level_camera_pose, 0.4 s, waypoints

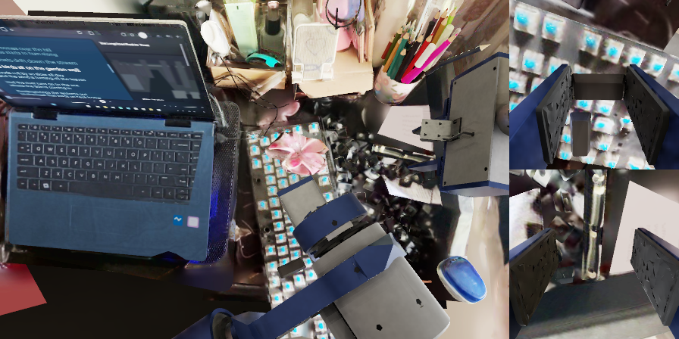R 245 536 200, -14 97 17, 18 -15 97, 50. L 90 552 33, 15 99 -2, 42 -8 -90, 35. Camera 592, -3 95 30, 100 3 0
R561634300486597517518485597050 L522638258515599498542492410035

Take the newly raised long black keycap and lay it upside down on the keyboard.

R562635301500599513523487596050 L522640258503600502539500408022
